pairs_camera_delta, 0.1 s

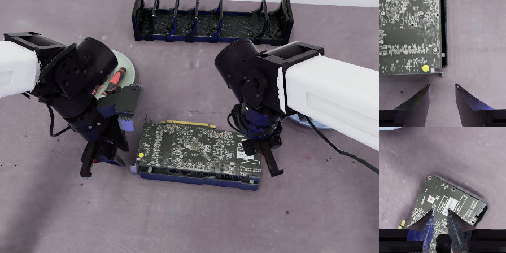R 112 23 647, 7 34 94, 28 90 -34, 15. L -124 52 647, 33 59 73, -12 80 -59, 30. Camera 621, 0 -59 -81

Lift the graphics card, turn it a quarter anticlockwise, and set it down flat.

R: position x=-15 y=+22 z=-16 rotation rx=-2.0 ry=+3.1 rz=+10.6 grip=-1 | L: position x=+0 y=+0 z=+0 rotation rx=+0.1 ry=+0.0 rz=+0.0 grip=+1
